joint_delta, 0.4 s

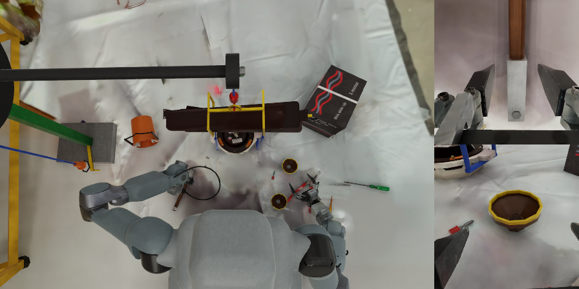R joints -96 71 41 63 15 39 -41, 244 -316 72, 83 41 -38, 45 -89 1, 101. L joints 30 -36 62 -95 89 -37 36, 237 250 32, -1 0 -100, 41 91 0, 44. Camera 127 -7 1591, 19 7 -98, 1 -100 -6

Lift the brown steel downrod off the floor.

L486489527520498517488456
